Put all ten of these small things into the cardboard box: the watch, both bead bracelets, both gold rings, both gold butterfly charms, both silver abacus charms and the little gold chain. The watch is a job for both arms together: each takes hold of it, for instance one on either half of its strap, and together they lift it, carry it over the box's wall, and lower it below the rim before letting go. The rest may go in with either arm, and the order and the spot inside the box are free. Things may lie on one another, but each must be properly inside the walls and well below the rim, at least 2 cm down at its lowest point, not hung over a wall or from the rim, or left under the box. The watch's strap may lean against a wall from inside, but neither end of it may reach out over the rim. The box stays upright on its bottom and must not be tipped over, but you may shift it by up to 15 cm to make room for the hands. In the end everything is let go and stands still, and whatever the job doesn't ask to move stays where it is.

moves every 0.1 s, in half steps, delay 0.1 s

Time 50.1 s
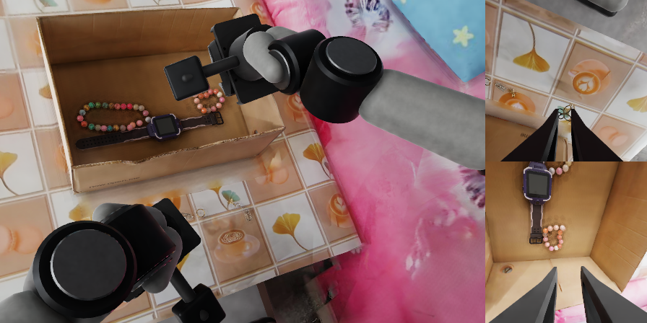C561 R533621335487593533451465580024e608547269 L508634271501600499429500430012e466551198

R602476428491504495500 L421432552501452502500
R615494441486506493500 L433438569501450502500
R611516439482508491500 L470456590500452500500
R600534430477508491500 L514468605500454500500
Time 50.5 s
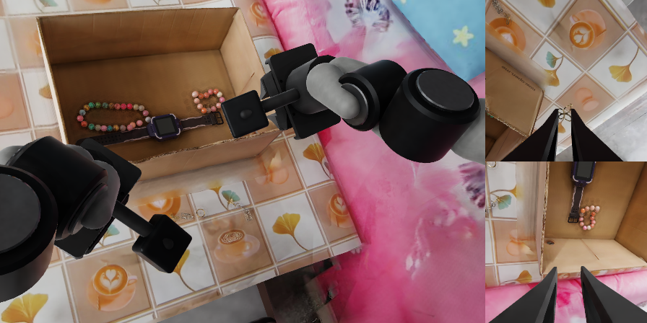C561 R550615321490596527451472583024e624538265 L492623282500600500458500409012e466546199

R533552418475506492500 L549488610500458497500
R478564411475506492500 L558500610500462497500
R425572409476502494500 L548524605502460499500
R405570417478500495500 L543542599502458499500
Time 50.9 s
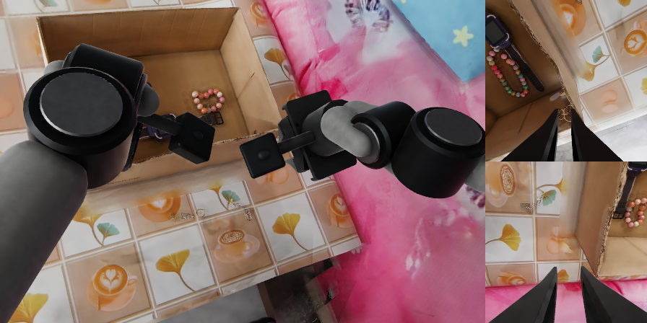C561 R555625308497599515455485588024e627540264 L497623303499600500490500401012e475553215

R408576436481502495500 L533568577500460497500
R416584442479502494500 L523590556499462496500e586538563
R440588456483500496500 L517590533500478497500e568530545
R461584472490498498500 L515578521
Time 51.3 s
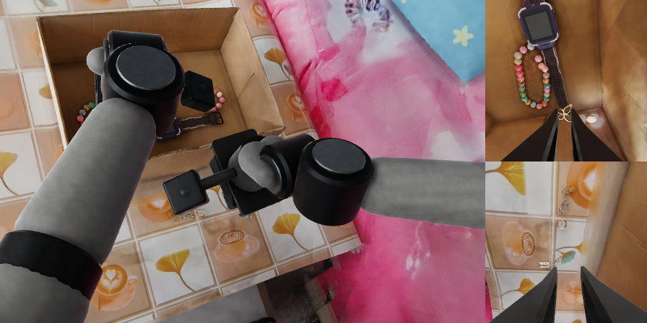C561 R538640297500600502456498590024e611552268 L499638317499600500518500402012e490561229

R484566487 L514552514
R492548491 L514538507
R494524492 L511516507500502497514
R496510495 L508502506500502497514
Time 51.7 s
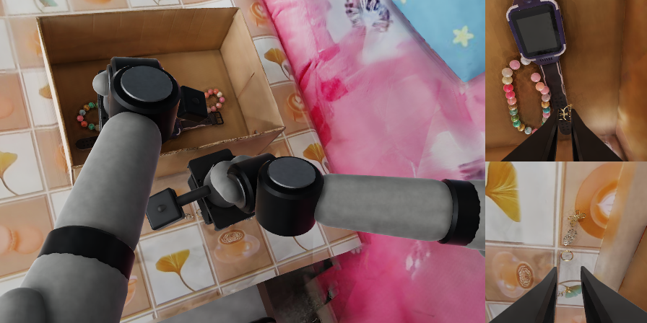C561 R535652294501600499456502590024e605560267 L500648318499600500519500402015e498565233

R497502497 L505494506502500499509
R496502498 L504494505
R497502497 L504494505
R497502497 L504494505
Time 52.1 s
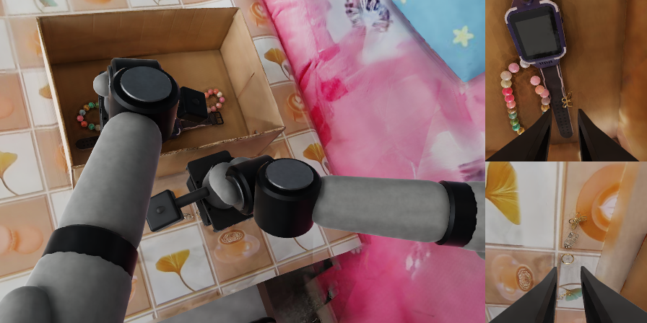C561 R535652294501600499456502590024e605561267 L500649319499600500519500402026e498565234

L503496503
L503496503
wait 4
R499506498
R497512497
R497514497
R499512498
R500510500
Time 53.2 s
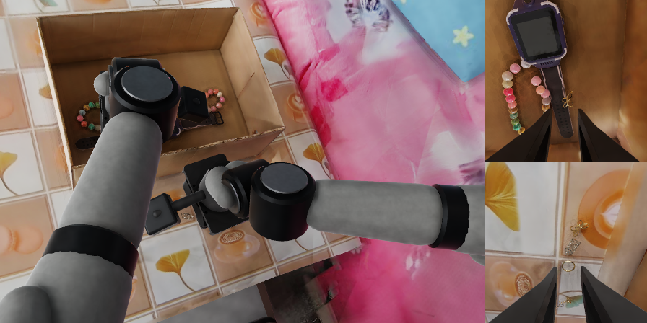C561 R534654294501600499455501590024e604562266 L500649319500600500519500402026e498565234

R500512500
R503510500
R503508500
R501504502500502500495
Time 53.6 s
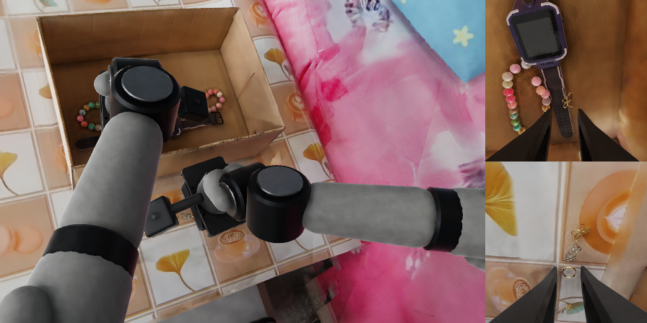C561 R534656293501600499455501589024e603563266 L500649319500600500519500402026e498565234

R501504502500502500495
R503506500500500500495
R505504496499500498495
R505504496499500498495
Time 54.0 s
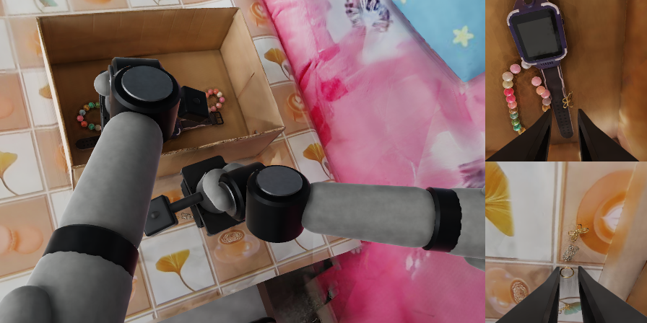C561 R534656294500600500455500589017e603563266 L500649319500600500519500402026e498565234

R503504497499502498495
R503502497499502498495
R503502497499500498495
R503502497499500498495
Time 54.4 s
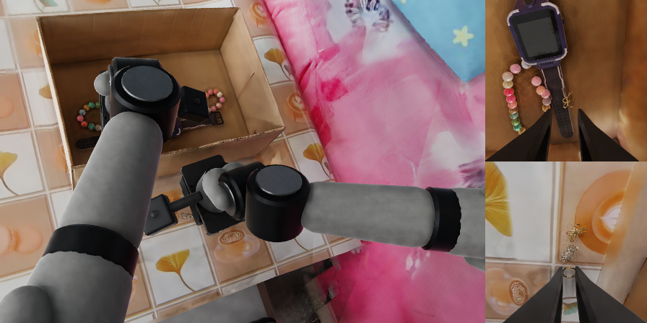C561 R534656294500600500455500590012e603563266 L500649319500600500519500402026e498565234

R503502497499500498495
R503502497499500498509
R503502497
R503502497
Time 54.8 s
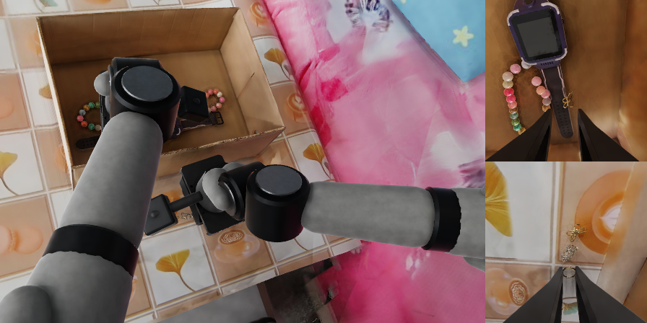C561 R534656294500600500455500590012e603563266 L500649319500600500519500402026e498565234

R503502497
R503502497
R503502497
R503502497
R503502497
R503482497
R503460497
R513416510511498504500 L500482500
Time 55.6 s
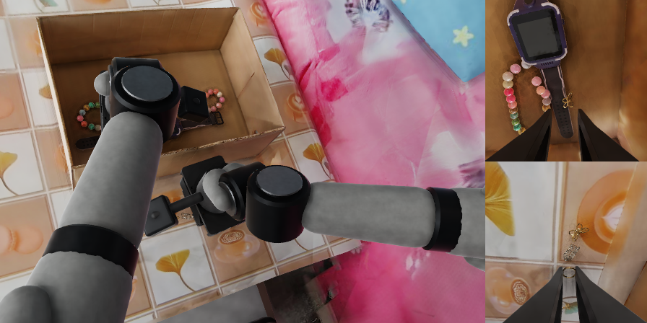C561 R534655293501600499455501589012e604562266 L500649319500600500519500402026e498565233

R519380526526498510500 L500462500
R547382550530498509500 L495418497500506500500
R569398565526498507500 L481390490498508501500
R588420581522500505500 L466384466498508501500
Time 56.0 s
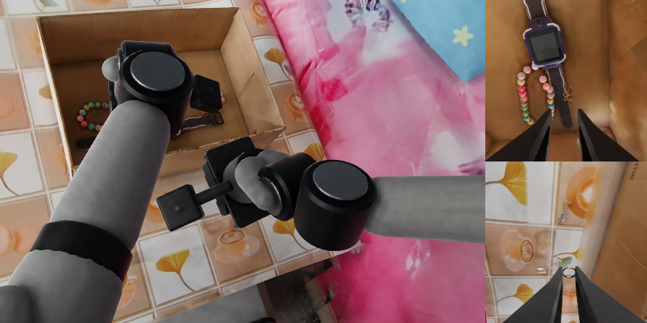C561 R539635297495599513453487587012e615550267 L503638319502600501516501401026e493562231

R590432586519500505500 L460396442500508503500
R570442600522498508500 L447436408495508504500
R552446616526498510500 L440462386495506504500
R495470613519498505500 L475496383494502502500e437454417
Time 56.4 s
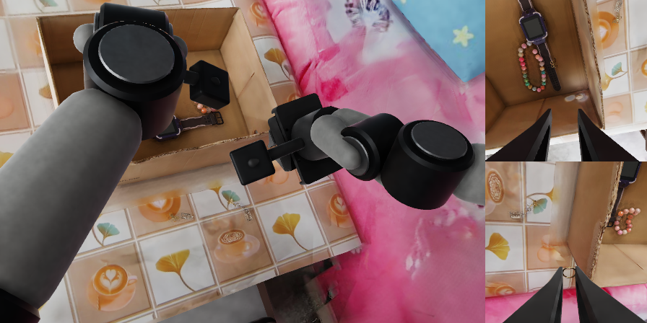C561 R554624314491596525452474584012e627541264 L498618308501600502508502400026e479552220

R449492605511500501500 L511516392497500503500e459464435
R395516571503496503500 L564530434
R375538547500492503500 L592536470
R396570534498494501500 L605550498
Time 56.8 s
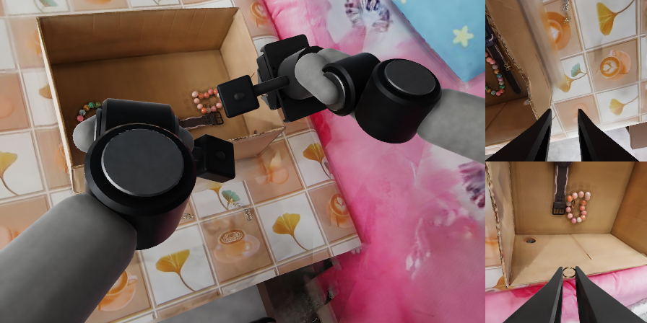C561 R546624335490594533454467582012e617546267 L504622289500600499508499400026e472548211

R419590531 L614560506
R452594517 L600582511
R472586507 L578596513
R481560503 L548598507
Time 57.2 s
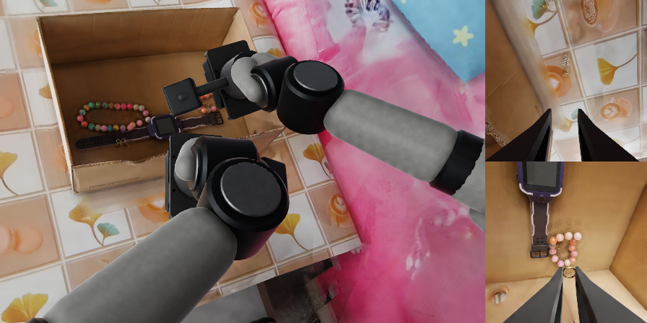C561 R534643340490595531452468582012e598558268 L524635291500600500507500400026e480558219

R487538503 L527592501
R487510503 L508570501
R489494506 L502552496
R494488508504500502514 L503524500
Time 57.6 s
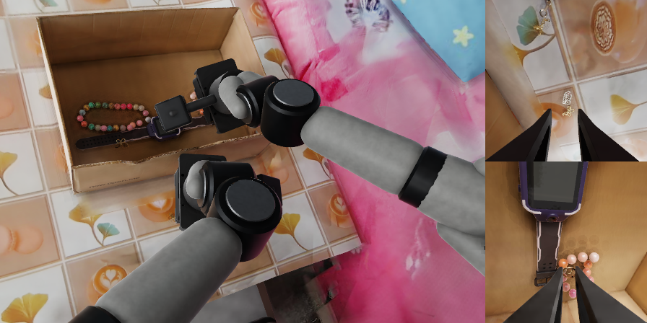C561 R534651340490595530452469582012e593563267 L528650292501600499508499400026e487567222

R492488509504500502514 L501510502
R495488509504500502509 L498504501
R494488508 L497504500
R497492505 L497504500
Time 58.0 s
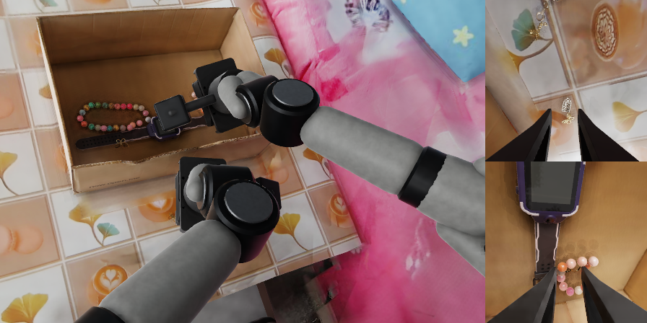C561 R533651340490595531452468582025e593563267 L529652292501600499508499400026e488569222

R497492505 L497504500
R498494504 L497504500
R501496504
hold
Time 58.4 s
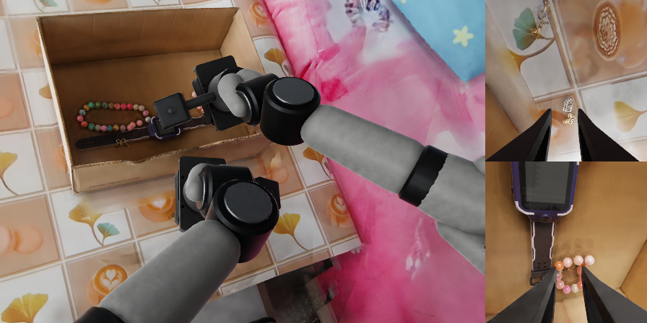C561 R533650340489594532452467582025e593563267 L529652292501600500507500400026e488569222

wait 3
L499504498500504500495
L499508496500508500495
L499510496500508500500
L498512494498508501500
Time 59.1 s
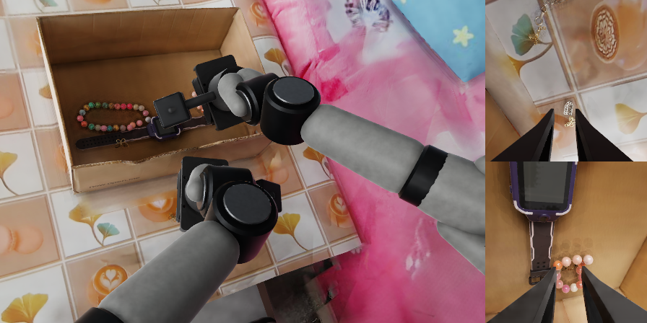C561 R533650341489594532452467582025e593563267 L530653292501600500503500400021e488569222

L495512494498506501500
L496512495
L497510500
L496508498
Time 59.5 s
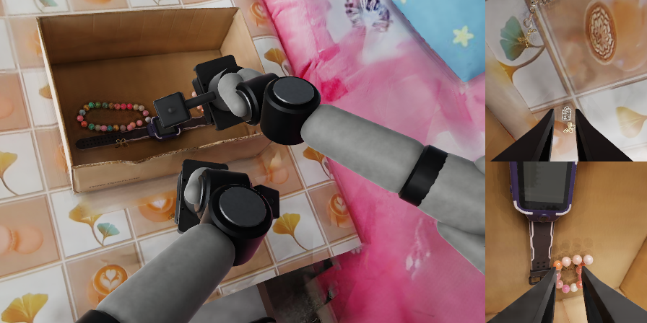C561 R533650341489594532452467582025e593563267 L529655292501600500500500400021e488569222

L500506500
L501506502
L500504500500500500495
L500504500500500500495
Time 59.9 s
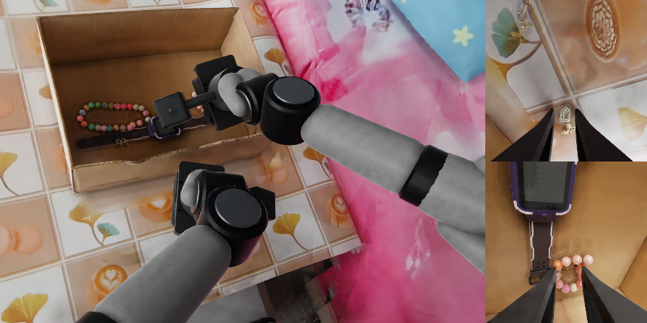C561 R533650341489594532453467582025e593563267 L528656292500600500500500400019e488570222

L499504498499500498495
L500504497499500498495
L500504497500500500495
L500504497500498500495
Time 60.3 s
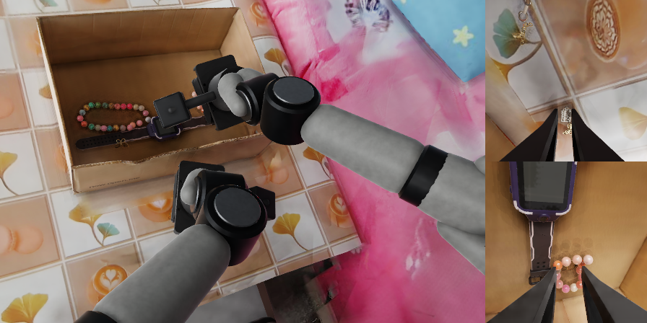C561 R533650341489594532453467582025e593563267 L529656292501600500499500400013e488570222

L500504497500498500495
L499504498500500500495
L499504498500500500495
L499504498500500500495
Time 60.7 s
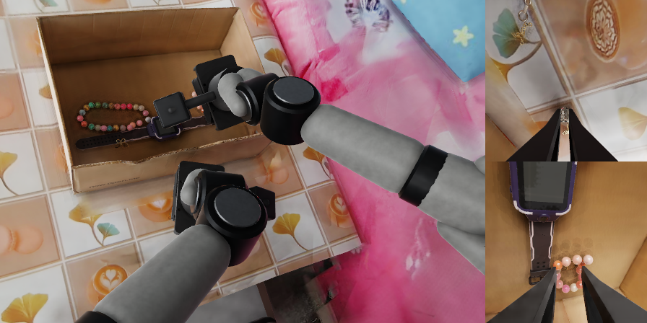C561 R533650341489594532453467582025e593563267 L529656292501600499500499400008e488570222

L499504498500500500495
L499504498500500500509
hold
hold
hold
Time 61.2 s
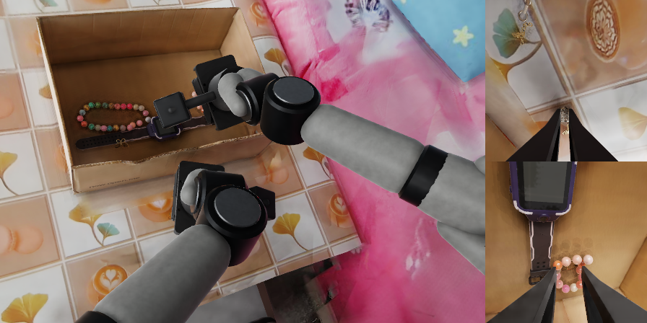C561 R533650341489594532453467582025e593563267 L529656292501600500500500400008e488570222

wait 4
R500482497 L500486497
R500464497 L501466494
R505432488494482499500 L487428487
R515414477489466496500 L467398486
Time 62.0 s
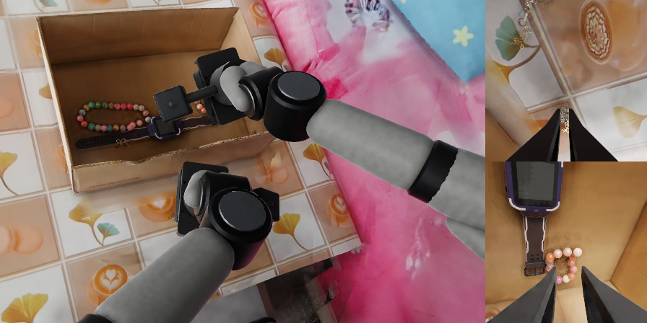C561 R532644341488594533451466580025e596560267 L530653291501600500499500400008e486568221

R529412473488456492500 L433400482
R538418468488454492500 L413416476
R546434449487450490500 L397430476
R554446440488450489500 L394434479
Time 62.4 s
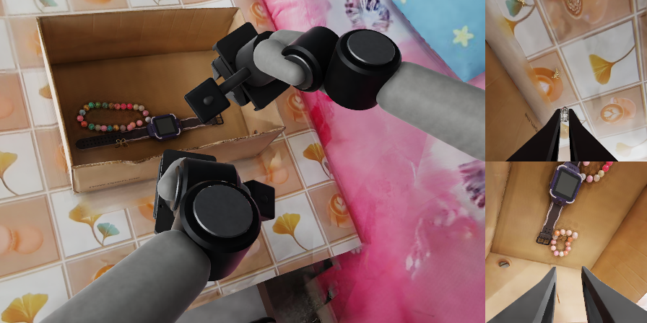C561 R535626334483596521427473562025e609547269 L518636287501600500498500400008e476556214

R564462434490452488500 L398436493
R568472428490452488500 L400436505
R565494422489450486500 L446446548498496501500
R560508419490450485500 L485458582498492501500
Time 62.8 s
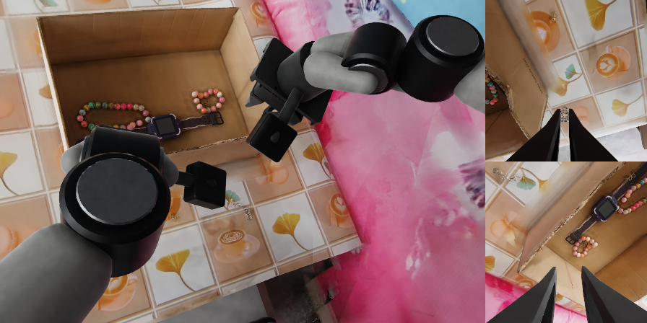C561 R546618321484598510408482533025e621537266 L498625287500600500500500400008e470547208

R546530418494450484500 L536478603500492497500
R536544418494450484500 L558492608502494499500
R521560428496450485500 L540520602500490500500
R509570433495448488500 L524538597500488500500
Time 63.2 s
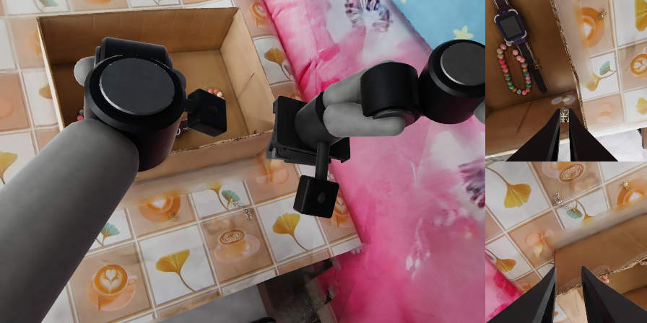C561 R554624306493600502400493500025e625536265 L500623307499600500508500400008e479551221

R504588439495450488500 L508568569500488497500
R505598449495454488500 L503596541499490496500
R505596465496474493500 L504598515497494497500
R501588470496492498500 L513584500499496498500
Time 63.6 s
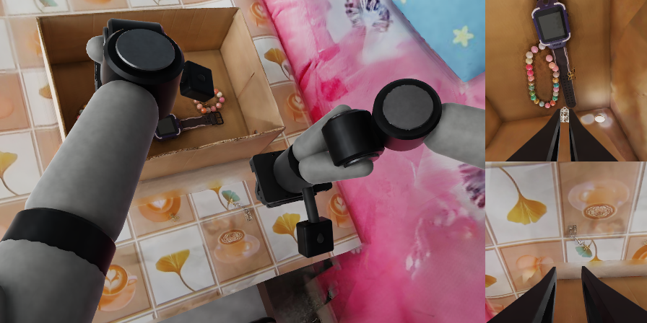C561 R555640298501600501405501468025e621543266 L498637320499600500517501401008e494558232

R502568480 L521552501
R504550489 L515532503
R501526492 L505512503502500499514
R501510494 L504502502500500500514
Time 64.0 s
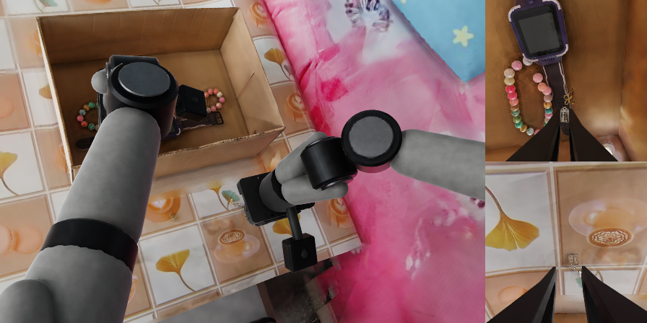C561 R555652295501600500406501466025e618550267 L499649319499600500518500402010e499563234

R501504494 L505494503500500500509
R501504494 L504494505
R500504497 L501494504
R502504496 L501494504
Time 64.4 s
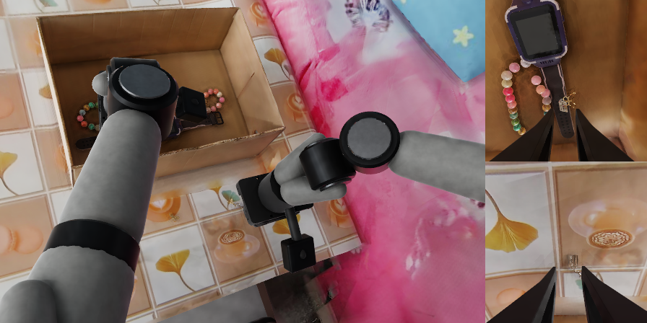C561 R555652295501600500406501466025e618551267 L500649319499600500518500402021e499564235

R501504494 L503494503
R502502496
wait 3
R499508498
R496512498
R496514498
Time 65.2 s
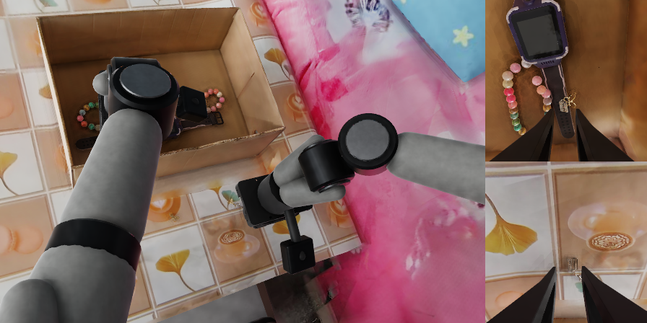C561 R555653294501600499406501466025e618551267 L500649319499600500518500402021e499564235

R496508501
R497508503
R497510503
R497510503
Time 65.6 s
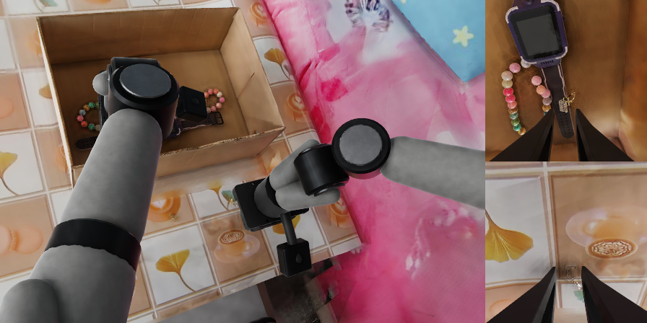C561 R555656294501600499406501466025e617553267 L500649319499600500518500402021e499564235

R497508503
R497508503500500500495
R498508504502500499495
R500508503502502499495
